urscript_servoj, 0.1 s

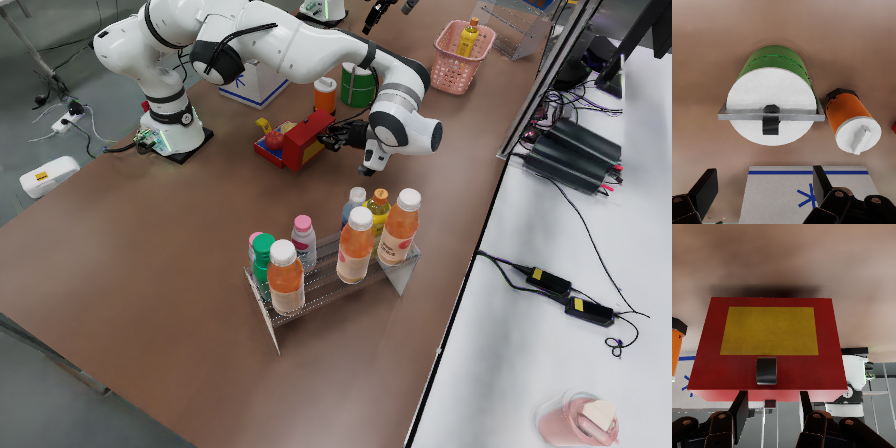R joints -11 59 25 -62 1 58 25, 483 -408 169, -88 15 -45, -16 -99 0, 45. L joints -44 33 -3 -72 -14 90 -46, 409 23 279, -37 1 -93, 4 -100 -2, 80. Camera 867 -1152 877, -24 54 -81, 88 47 5
servoj([-0.1876, 1.0299, 0.4437, -1.0736, 0.0193, 1.0049, 0.4450]) # right
rq_move(123) # right
servoj([-0.7741, 0.5795, -0.0518, -1.2588, -0.2403, 1.5661, -0.8038]) # left
rq_move(21) # left

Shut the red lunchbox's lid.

servoj([-0.1503, 1.1417, 0.4356, -0.8955, 0.0332, 0.9133, 0.4784]) # right
rq_move(121) # right
rq_move(23) # left
